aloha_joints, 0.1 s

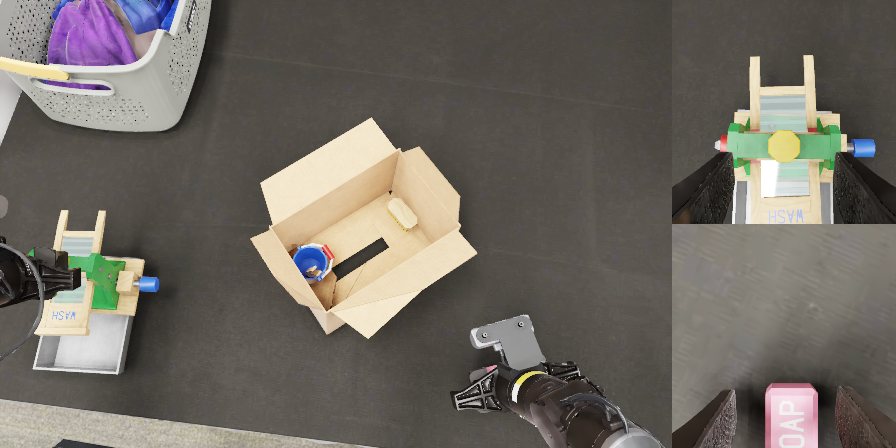R joints 26 86 -21 -9 12 12, 214 -218 22, 29 11 -95, 35 -94 -1, 52. L joints 19 60 -45 -9 51 18, 249 354 209, 49 3 -87, 7 -100 0, 52. Camera 85 -12 854, 36 4 -93, 12 -99 0
[0.334, 1.053, -0.782, -0.162, 0.892, 0.309, 0.52, 0.448, 1.505, -0.359, -0.162, 0.207, 0.209, 0.52]

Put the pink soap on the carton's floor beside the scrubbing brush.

[0.334, 1.053, -0.782, -0.162, 0.892, 0.309, 0.52, 0.442, 1.540, -0.345, -0.223, 0.167, 0.263, 0.52]
